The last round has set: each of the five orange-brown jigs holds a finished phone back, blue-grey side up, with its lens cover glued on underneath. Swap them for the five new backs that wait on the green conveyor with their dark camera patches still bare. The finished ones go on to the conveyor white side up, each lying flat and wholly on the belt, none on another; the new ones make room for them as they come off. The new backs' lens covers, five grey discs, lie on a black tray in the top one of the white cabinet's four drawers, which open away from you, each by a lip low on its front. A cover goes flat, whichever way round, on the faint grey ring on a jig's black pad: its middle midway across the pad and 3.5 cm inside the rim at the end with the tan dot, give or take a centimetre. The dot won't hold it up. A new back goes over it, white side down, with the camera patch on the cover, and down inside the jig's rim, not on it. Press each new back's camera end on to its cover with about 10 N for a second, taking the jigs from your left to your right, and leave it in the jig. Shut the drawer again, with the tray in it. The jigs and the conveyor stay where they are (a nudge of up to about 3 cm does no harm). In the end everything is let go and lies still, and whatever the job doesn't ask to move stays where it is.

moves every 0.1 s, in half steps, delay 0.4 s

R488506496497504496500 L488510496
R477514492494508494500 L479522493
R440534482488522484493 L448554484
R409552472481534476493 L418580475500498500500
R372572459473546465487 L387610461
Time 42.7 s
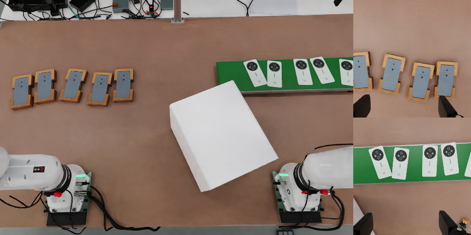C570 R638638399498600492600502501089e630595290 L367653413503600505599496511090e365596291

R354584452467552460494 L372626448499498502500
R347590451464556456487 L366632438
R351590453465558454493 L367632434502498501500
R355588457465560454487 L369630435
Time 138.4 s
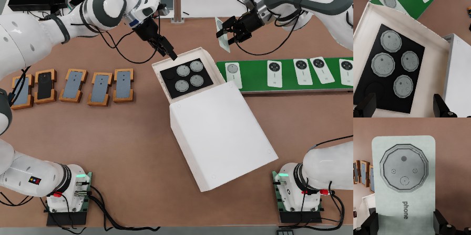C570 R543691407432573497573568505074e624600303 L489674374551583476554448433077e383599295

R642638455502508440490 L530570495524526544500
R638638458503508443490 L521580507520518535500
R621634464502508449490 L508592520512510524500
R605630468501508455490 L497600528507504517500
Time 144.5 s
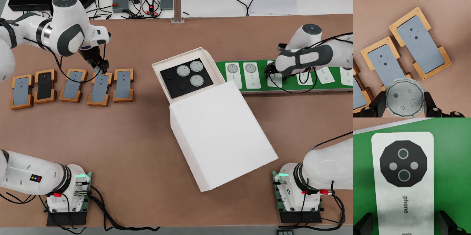C570 R623752397501600500599499485089e631605313 L402708384495600498588503453053e371593281

R501500507 L334572541503466495490
R500500509 L333574543502466496490
R500500509 L333574545500464496490
R501500507 L333572550500464496490
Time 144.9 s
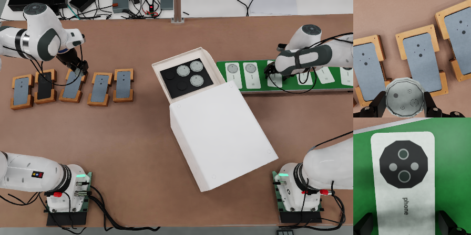C570 R623753397500600500599500485089e631605314 L374717387497600498596502471053e367594284

L332572556501464494490
L329572559503464495490
L338574559503468495490
L346576556502470496490
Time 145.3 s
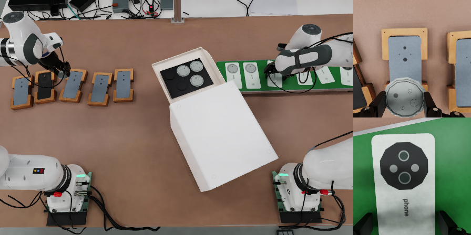C570 R623753398500600500599500485089e631605314 L347729391497600499599503490053e362597293

L378574551502476496490
L405574547502482496490
L444558538502490496490
L470544531502494496490
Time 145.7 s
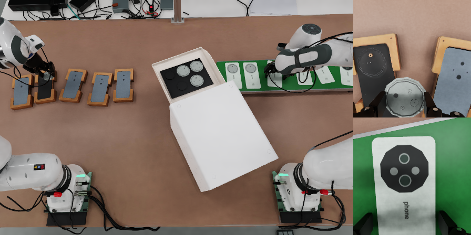C570 R623753398500600500599500485089e631606314 L321740396498600499600502509053e356604307

L489520526
L496504520
L498494517505500496490
L499490515505500496490
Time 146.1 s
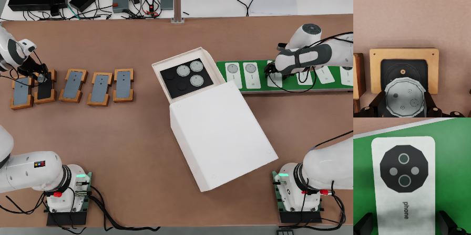C570 R623753398500600500599500485089e631606314 L307752400498600498598502519053e351612317

L499492515505500496490
L500492513
L499496511
L497500505
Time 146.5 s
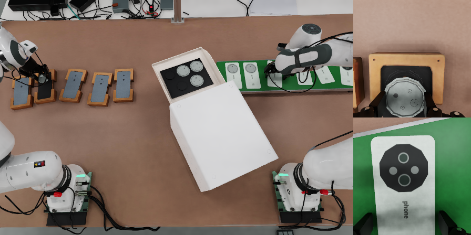C570 R624753398500600500599500485089e631606314 L306754401498600498598502520053e350614320

L497504501
L496508500
L496510500
L496510500
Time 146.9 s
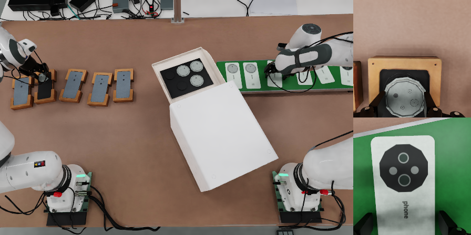C570 R624753398500600500599500485089e631606314 L306754402500600500598500520053e350614320

L496508500
L495506502
L495504502
L496504503
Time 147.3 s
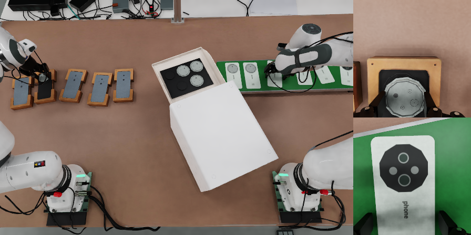C570 R624753398500600500599500485089e631606314 L306754402500600500598500520053e350615320

L496504503
L497504501
L497502501
hold
hold
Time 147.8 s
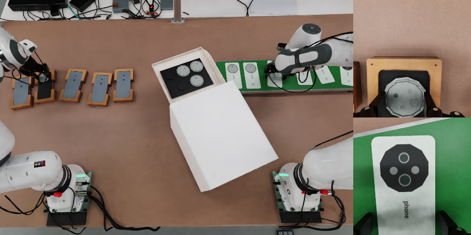C570 R623753398500600500599500485089e631606314 L306755402501600500598500520053e350615321

hold
hold
R500498500500500500495 L501500498500500500514
R500500500 L501500498500500500514
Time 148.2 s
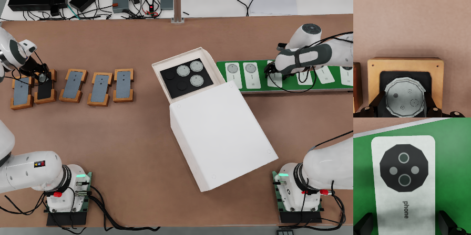C570 R623753398500600500599500485089e631606314 L306755403500600500598500520053e350615321

R500500500500500500492 L501500498500500500514
hold
R500502500500500500494 L501494498
R503504499 L501490498
R503504499500500500495 L507474499
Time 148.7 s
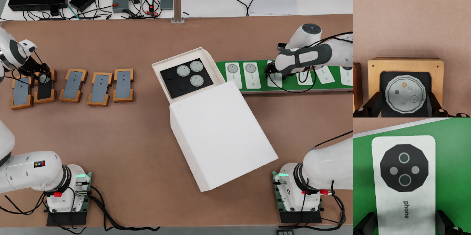C570 R623753398500600500599500485084e631606314 L306755403500600500598500520065e350615321

R503506499 L514460499499502497500
R503506499500500500487 L539438498500502491500
R503508499500500500489 L562420494499502484500
R503502499500500500490 L594408493502502474500
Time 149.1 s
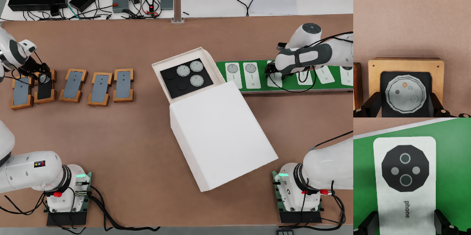C570 R623753398500600500599500486078e631606314 L305755403500600500598500520067e350615321

R501500498500500500492 L620400491503504465500
R494478499499498502492 L643400487504504459500
R489458499500498504492 L654402482505504457500
R465426502501498512490 L656404479505504457506
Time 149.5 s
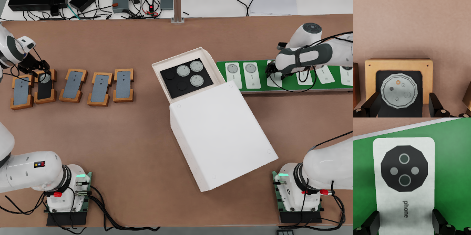C570 R623752399500600500599500485073e631605314 L310749404504600500598496520067e351613318

R441396505501498519490 L655406476503504456506
R408370508505496530490 L655406476503506456507
R387356508505496537490 L653406477503506456500
R371352509507496542490 L652406479505504457500
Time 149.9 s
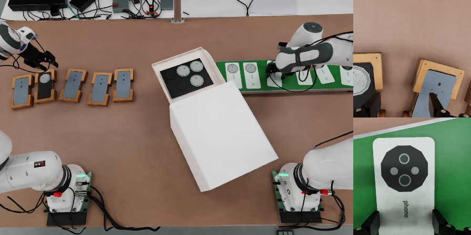C570 R623751398498600499599502486073e631605313 L330736407525597503595475518067e353607312

R364352509506496544490 L650406478505504457500
R359356509505494546490 L648406477503504456500
R358360511504494548490 L649408475503504456500
R357366513504496548490 L646408476503504456506
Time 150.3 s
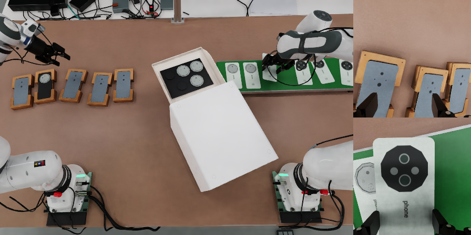C570 R611738399484599499598516486073e630601306 L351724407544590504588456515074e355603306

R356370512504496548490 L646410476504506459506
R352378510504496548490 L646410476504506459507
R347384507506496548490 L648410477504506459500
R342394504504496548490 L650410478502504458500
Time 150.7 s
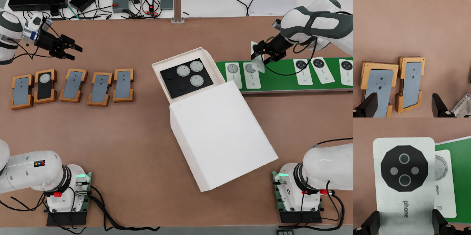C570 R585714400456590501589544490073e627597297 L378709408567574506573433512075e358601302

R336402501504496548490 L651412476502506458500
R331410499503496549490 L651414476501506460500
R326418500503496549490 L648414477503506461500
R323430501502496548490 L648414477503506461505
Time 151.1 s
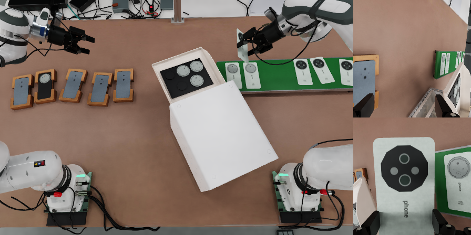C570 R562696401434575501575566492073e625596294 L401696408582556507556417508082e360599300

R318440505501496550490 L648414477504506459505
R315448508501496550490 L645418478502506458506
R313452512501498550490 L644422481501506460500
R311456515502498548490 L635436484501506464500
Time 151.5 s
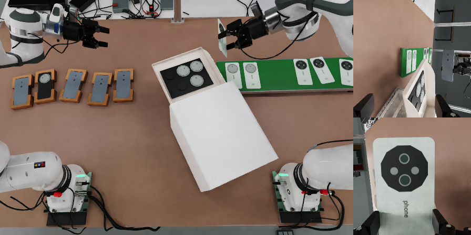C570 R536681399416555501554584496073e622596295 L424682408593535506535406504082e363599300

R310456517502498548490 L628446489501508469500
R318462519500498543490 L612458494501506478500
R328468522499500540490 L598468498499506484500
R351480525497502530490 L572480502498504490500
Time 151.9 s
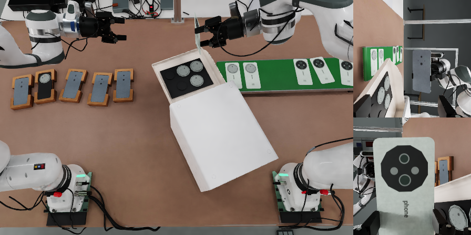C570 R508670396405530498530595499073e619599301 L447669407599514506514401501089e366600300

R369490525498502521490 L553490503
R405500525496504512490 L530496503
R432502525497504505490 L520498501
R459506521 L513498500
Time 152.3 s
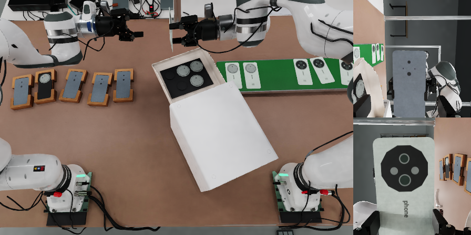C570 R482663394400507496507600501073e615606312 L463662406600501504501400500089e369601303

R475506518 L513498498
R483510516 L513498498
R484512514 L513500498
R484514512 L511500497
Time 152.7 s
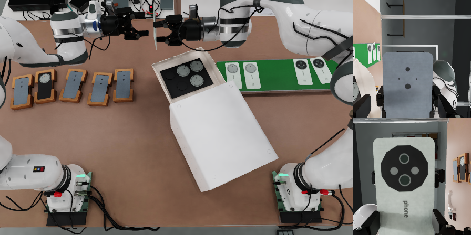C570 R469661395400499495499600500073e610613320 L467662407600500504500400500089e370602305

R483514511 L507500499
R482512509 L504500500
R484508505 L504498502
R488504505 L504498502
